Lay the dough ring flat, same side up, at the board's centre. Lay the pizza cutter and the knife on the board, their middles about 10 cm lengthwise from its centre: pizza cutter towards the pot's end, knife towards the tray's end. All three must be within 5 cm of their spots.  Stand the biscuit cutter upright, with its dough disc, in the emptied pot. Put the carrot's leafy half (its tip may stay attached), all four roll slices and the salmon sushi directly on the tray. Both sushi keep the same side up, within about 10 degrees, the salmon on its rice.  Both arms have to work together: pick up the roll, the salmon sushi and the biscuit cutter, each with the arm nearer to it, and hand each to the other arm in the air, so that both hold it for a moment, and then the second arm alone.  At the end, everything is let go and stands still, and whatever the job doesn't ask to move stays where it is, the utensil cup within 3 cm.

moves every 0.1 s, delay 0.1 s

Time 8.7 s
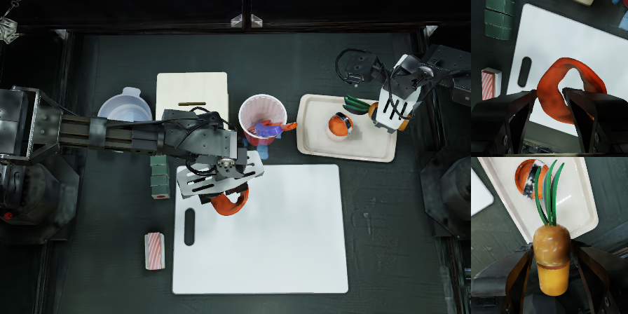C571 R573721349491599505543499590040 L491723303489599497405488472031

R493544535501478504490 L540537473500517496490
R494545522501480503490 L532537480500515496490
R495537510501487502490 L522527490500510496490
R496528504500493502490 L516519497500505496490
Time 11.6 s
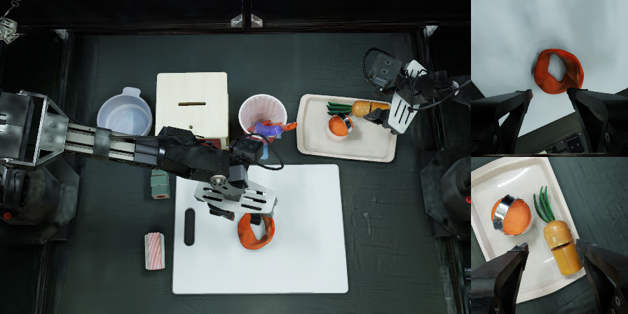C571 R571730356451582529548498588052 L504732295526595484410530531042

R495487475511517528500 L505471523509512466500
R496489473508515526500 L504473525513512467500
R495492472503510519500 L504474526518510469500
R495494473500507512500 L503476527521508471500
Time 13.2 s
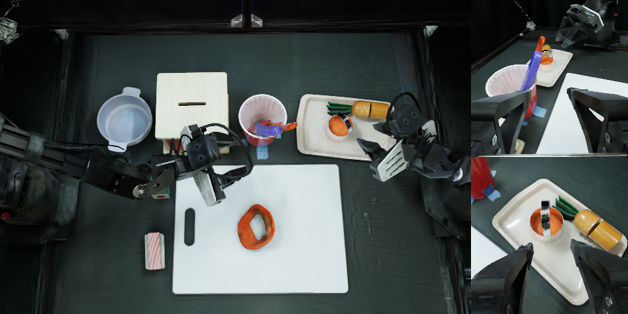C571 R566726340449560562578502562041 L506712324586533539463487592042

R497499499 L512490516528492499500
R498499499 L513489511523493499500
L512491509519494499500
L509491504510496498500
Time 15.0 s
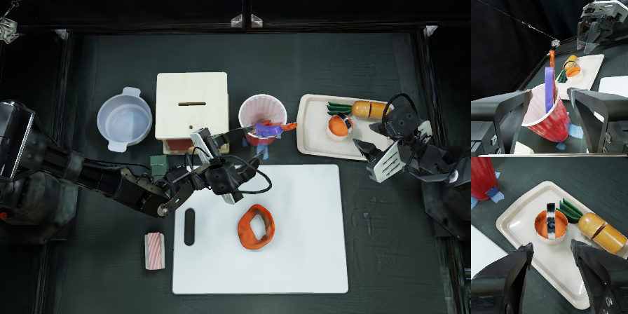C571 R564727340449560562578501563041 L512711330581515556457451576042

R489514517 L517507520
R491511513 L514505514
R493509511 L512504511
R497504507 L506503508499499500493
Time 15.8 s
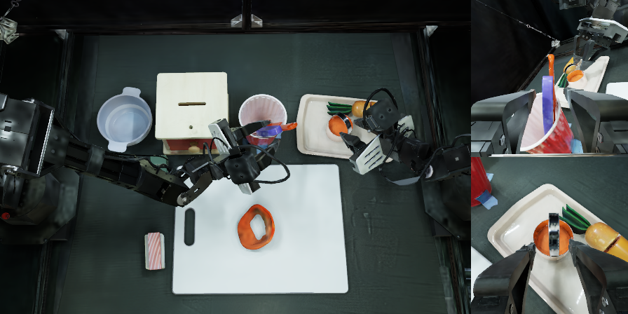C571 R559733345450560562578500563034 L519712335581515556457451575032

R502500503500502500491 L500501505499499500491
R502500502500502500473 L499501505499499500473
R501500502500501500477 L499501503500499500477
R501500501500500500489 L500501501500500500488
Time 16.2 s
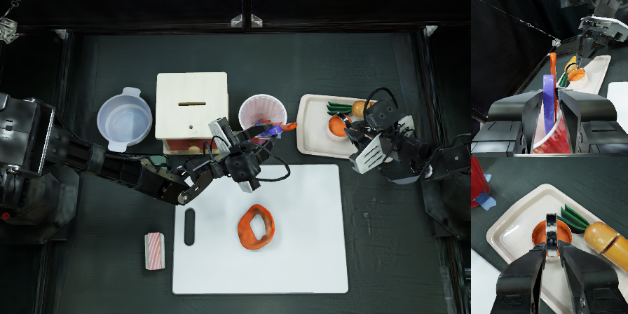C571 R559733346451560563579501561012 L519713336581516557457451575012

R500500500500500500489 L500501501500500500488
R500500500500500500489 L500500501500500500488
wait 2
L499483501
L500465501
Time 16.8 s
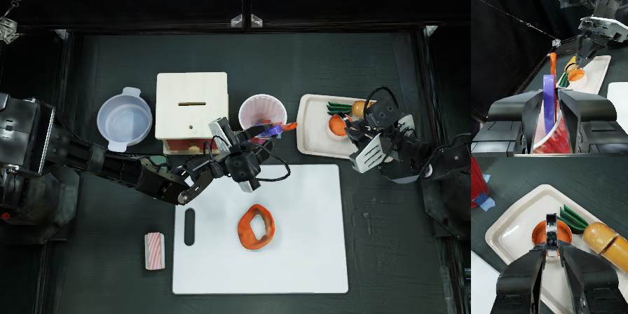C571 R559733346451560563579501561012 L519713336581516557457451576012

L499445501
L500435500
L500436498495500495490
L500439497492499492490
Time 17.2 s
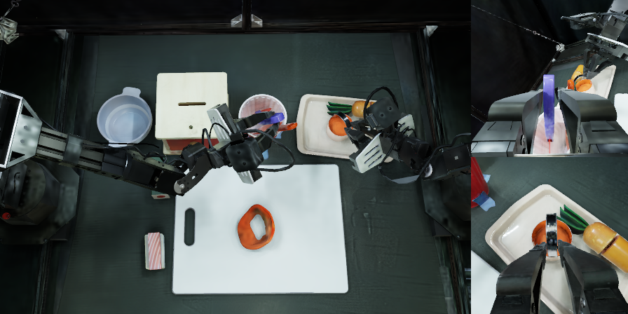C571 R559733346451560563579501561012 L519697337580517557457450575012

L497447495484499487490
L494453493477498483490
R500492499500499501490 L484467487472499483490
R501483498 L477478480471501484490
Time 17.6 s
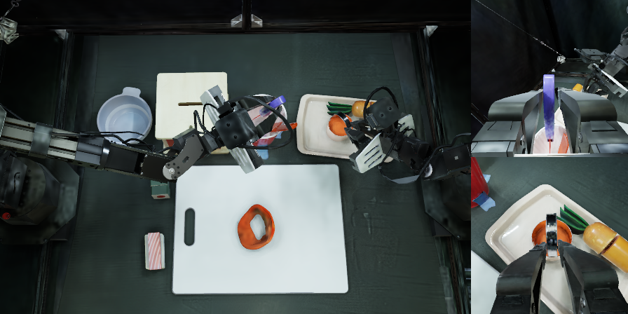C571 R559733346451560563579500562012 L517681336581516557448474581012

R497473486498491508490 L471500474469502489490
R491467474496483514490 L468518470469503493490
R480464465496476514490 L469530471468502496490
R470464461498473511490 L469535473468500497490
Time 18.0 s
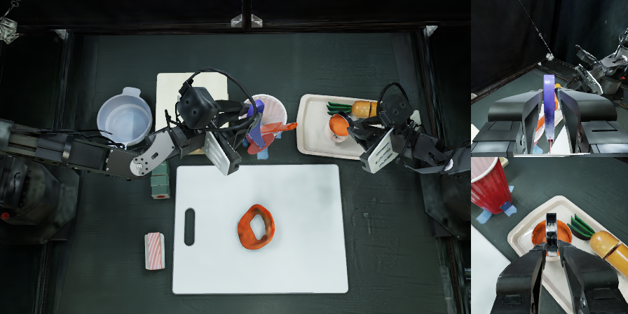C571 R558723341437556555570509571012 L508680331583523551445516582012

R458466461500472507490 L471539474468499499490
R448465463502472504490 L472541474468498500490
R442469466503473501490 L473543475468496501490
R439473470504474499490 L473543475468495502490
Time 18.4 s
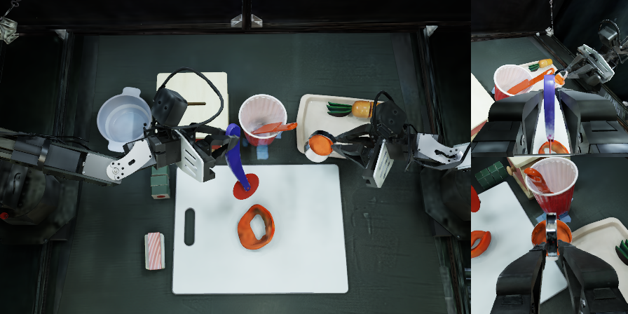C571 R544712328419551530541513590012 L498692324582538543443551564012

R435480473504475497490 L474544477469493503490
R434485476504475496490 L474545477469492504490
R433492479504475496490 L475546478470491505490
R432497482504475496490 L475546478470490505490
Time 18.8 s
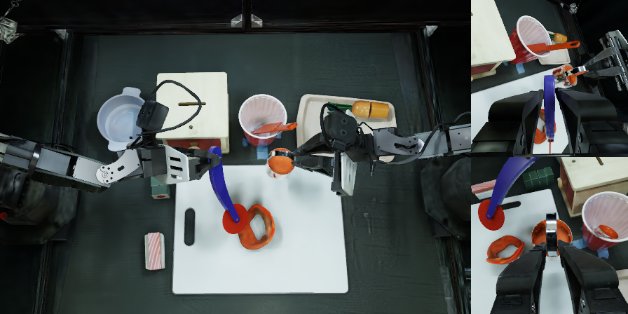C571 R522707318416554506512506599012 L490706318577554534437571530012

R435504486503476497490 L475548479471488507490
R439508490502478498490 L475550479473487508490
R452510495501483498490 L477551480474485509490
R463508497500487499490 L477551481475484510490
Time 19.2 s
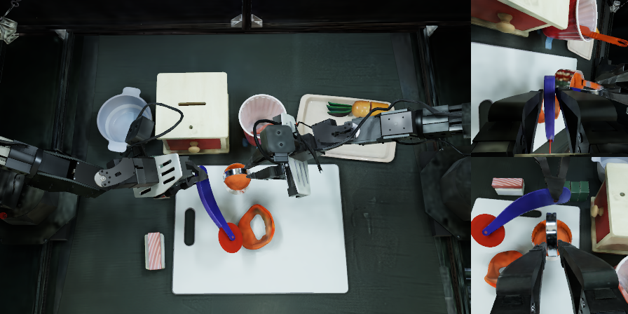C571 R502712313421560486483501599012 L483721313569567526433573489012

R478501499500493501490 L480548484478484511490
R489494499500497502490 L482547487480484511490
R494490500 L487537490488491508490
R495490499 L490530493495498505490
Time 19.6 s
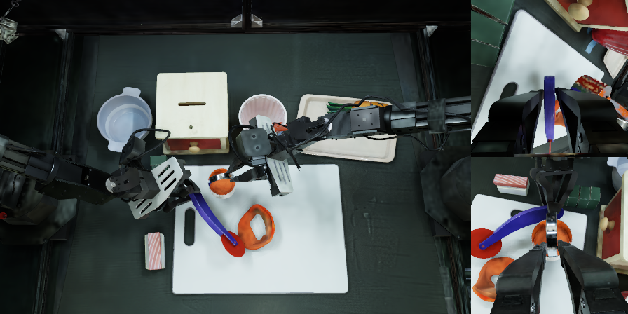C571 R495716313424562480475500597012 L478735309558579520434560455012

R495489499 L492524495499502503490
R496490499 L493521496501503503490
R497491499 L492516497502504503490
R498494499 L491512497502504504490
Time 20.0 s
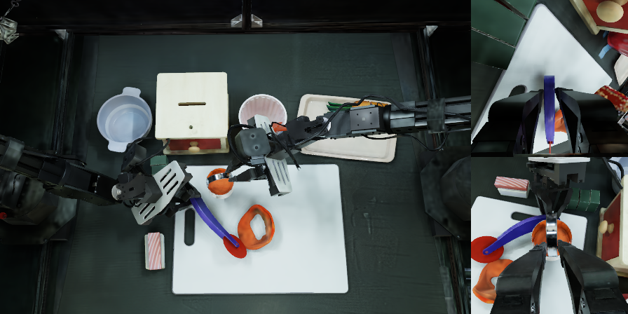C571 R495715312424561479474500597012 L478740309558580519435558451012

R498494500 L491510497501503504490
R499495501 L490510497501503504490
R500497500 L491510497501503504507
R500497500 L491509497501503503500
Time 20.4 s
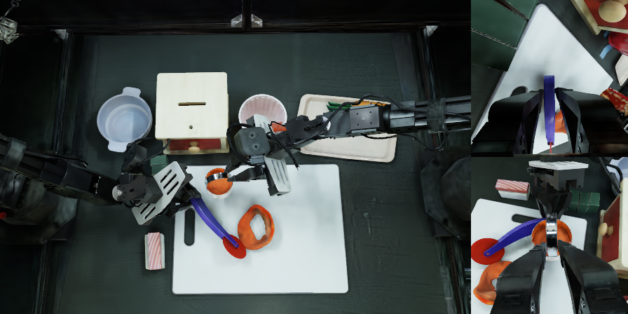C571 R494714312423560479474501597012 L478741309557580519435558451012

R500497500 L492507498501503503514
R500497500 L496503498500501501506
R500498500 L499501498500500500510
L500499499500500500506
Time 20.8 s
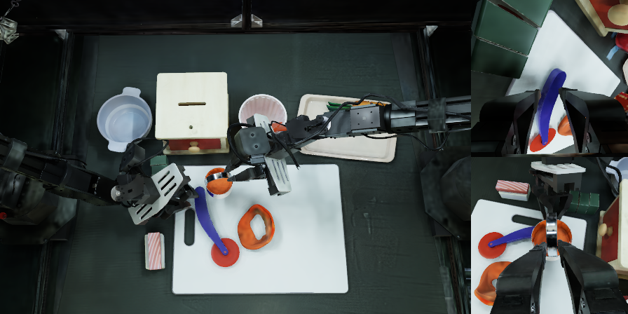C571 R494713312423560479474500597012 L476743308555581518432557453022

L495492497500500500505
L490485497
L487477495500502498500
L485474495501504496500
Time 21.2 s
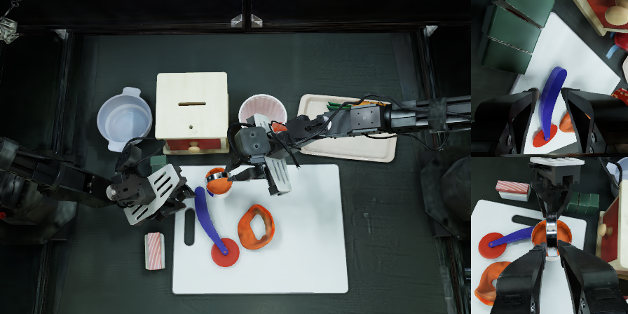C571 R494713312423560479474500597012 L474740307555582518431557455027

L488473495503514491500
L491473496506524488500
L496471497510530486500
L498471501512530487500
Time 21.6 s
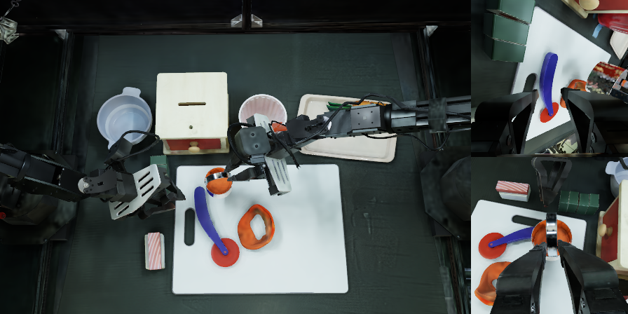C571 R494713312423560479474500597012 L470731305566574509430566473027

L500471502516530489500
L502471503518529492500
L504474502518526494500
L505480503515517497500
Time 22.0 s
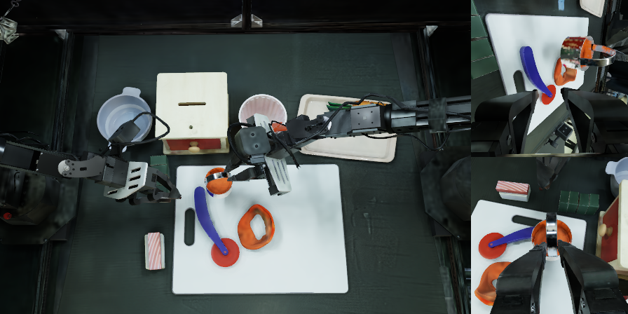C571 R494713312423560479474500597012 L469722304575566495435575511027

L508475503519519498500
L511471504525523499500
L513469507530525499500
L514470509532523501507
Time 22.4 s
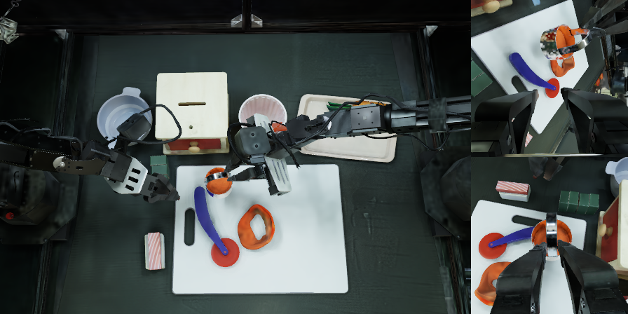C571 R494713312423560479474500597012 L470715303573568490442568545027

L515470508533522501507
L517473506534522502507
L519475505534521503500
L521481506532517504505
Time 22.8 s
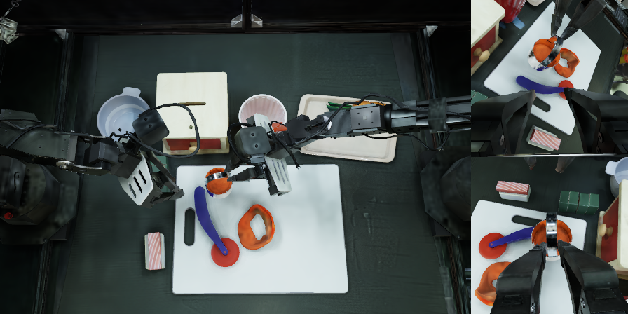C571 R494713312423560479474500597012 L474709306567574499457540581035

L522486506530514504500
L519491505525511504500
L515493503520508503500
L511494502512504500500
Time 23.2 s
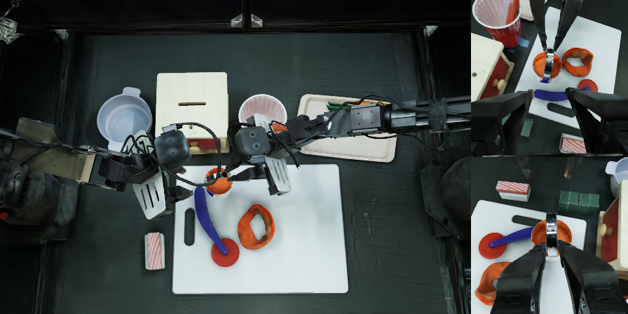C571 R494713312423560479474500597012 L478708307561578513471506596039

L509493500505502498500
L508490500
L507491500
L507491500
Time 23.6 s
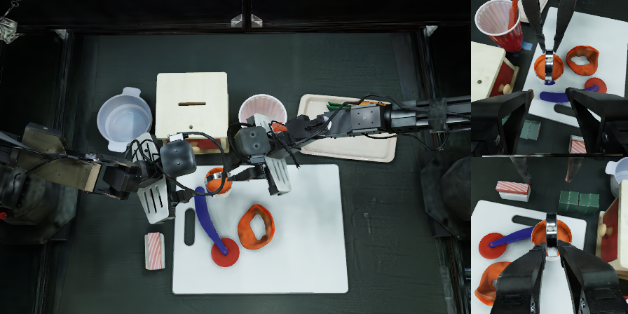C571 R494713312423560479474500597012 L479708307560578517475498597039

L506491500
L505492500
L503496500
L502497501
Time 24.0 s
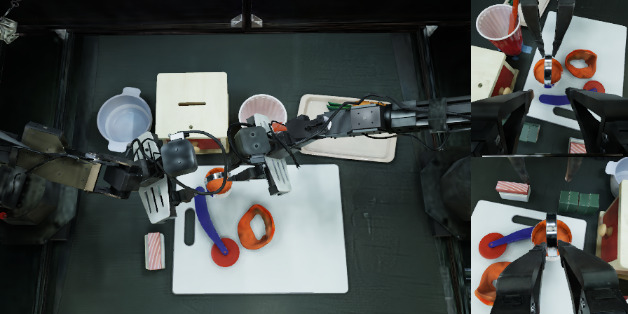C571 R494713312423560479474500597012 L480707307561577517475499597039

hold
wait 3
L506507503
L511516504
L513520505
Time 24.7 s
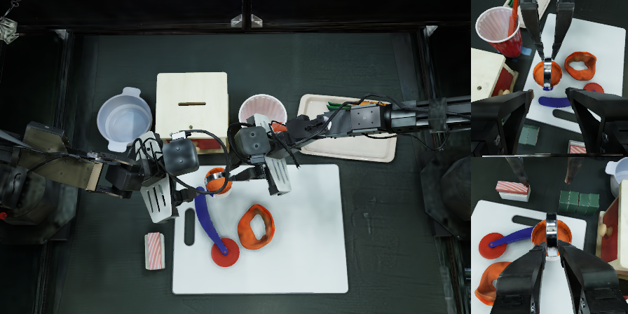C571 R494713312423560479474500597012 L482707308562577517475499597039

L511520504
L509518504
L506516503
L503510502
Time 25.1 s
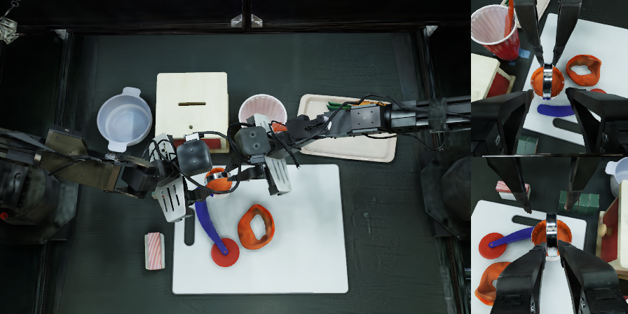C571 R494713312423560479474500597012 L486713309562576517474500597039

L499506502
L498503501500499501491
L498503501500499501491
L498503501500500501486
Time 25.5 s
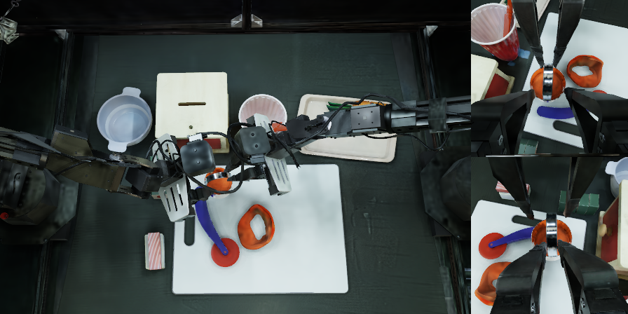C571 R494713312423560479474500597012 L487714309562576517474500597033

L498504500500500501490
L498503501500500501473
L499503501500500501477
L499503500500500501488
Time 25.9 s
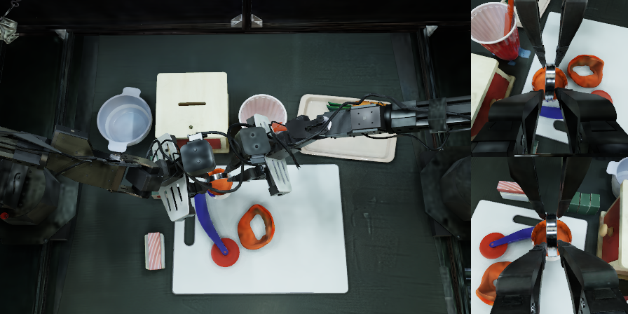C571 R494713312423560479474501597012 L487714310562577517474500597012

L499502500500500501489
L498502500500500501489
L499502500
hold
hold
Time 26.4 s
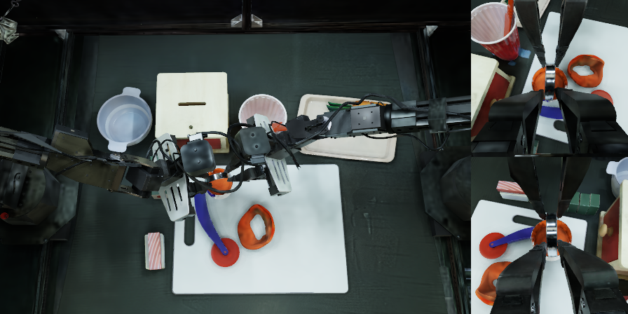C571 R494713312423560479474501597012 L487714310562577517474499597011

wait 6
R500500501499500500509
hold
R500500500500500500514 L486496499500497500490
R500500501500500500508 L473490499500493500490
R501500498500499500513 L459477510501487499490
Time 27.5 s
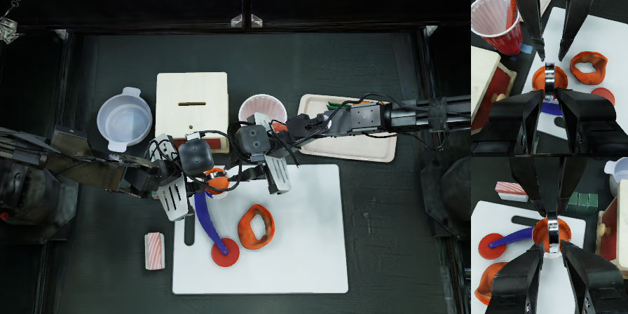C571 R494713313423560479475501597019 L484715310559578519470500595011

R500500498500499500508 L452468520502482498490
R511491502499500499505 L449467533502479498490
R522483504497500498500 L449471540502478498490
R529479509488504493500 L450478545501477499490
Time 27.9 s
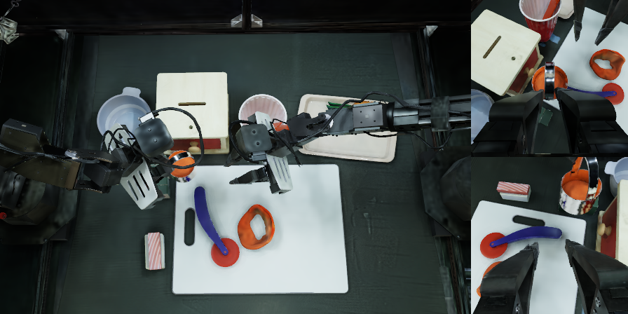C571 R496711313423560478475502597029 L467706317554578532449499586011

R530482512479507488500 L450484550501475499490
R530486517476510483500 L451495553501475499490
R527484520477511480500 L453503553501475499490
R524483523480512478500 L459521548501475500490
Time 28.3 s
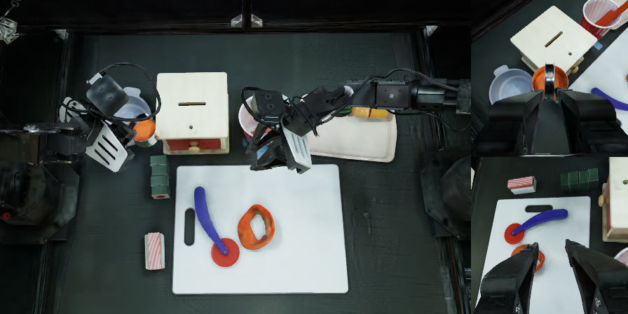C571 R506705318431566471489530595029 L449702334542578547426500567011

R523483524482513476500 L463537543502475500490
R522485525486515475500 L476545529502479500490
R521489525489516473500 L487546518502483501490
R519495525491517472508 L496542509502491501490
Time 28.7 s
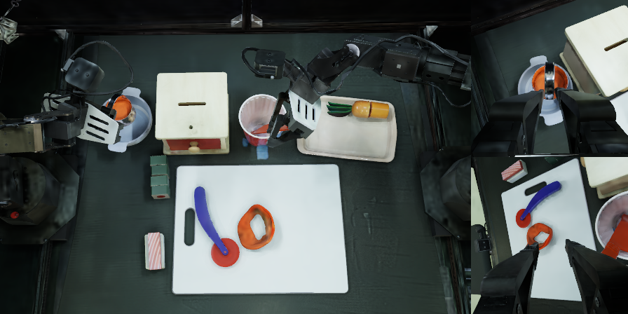C571 R514698327446578467519550585029 L436715347526578557408501540011

R519499525493518471508 L500538504502496501490
R517502525496519471510 L502532502
R516505524497520471506 L502529501502502502490
R512510519499517474508 L502522501502504502490
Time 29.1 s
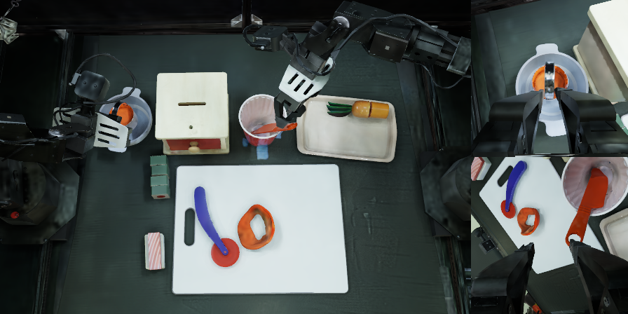C571 R521696335469590470556543571040 L435728349520578560405501530011

R510514514500514476506 L502517500502504501490
R505516507500511479500 L501509500502503501490
R502516502500508482500 L501504500502503501490
R499511498500503489500
